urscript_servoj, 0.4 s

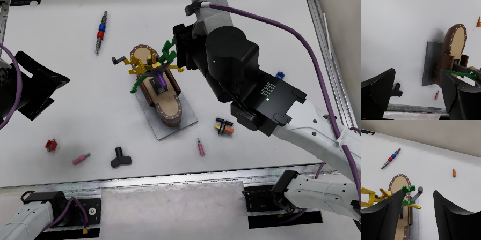R joints 46 72 67 -7 27 6, 331 -63 324, 93 33 -18, 33 -94 -1, 48. L joints -1 60 61 -48 6 -44, 277 259 224, 70 -12 -71, 43 -72 54, 71. Camera -30 -28 804, 33 -1 -94, -7 -100 -1
servoj([0.8087, 1.2549, 1.1702, -0.1200, 0.4626, 0.1011]) # right
rq_move(114) # right
servoj([-0.0094, 1.0388, 1.0727, -0.8309, 0.1054, -0.7664]) # left
rq_move(44) # left

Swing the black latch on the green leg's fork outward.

servoj([0.7843, 1.3380, 1.1603, -0.0543, 0.4716, 0.1014]) # right
rq_move(115) # right
rq_move(42) # left
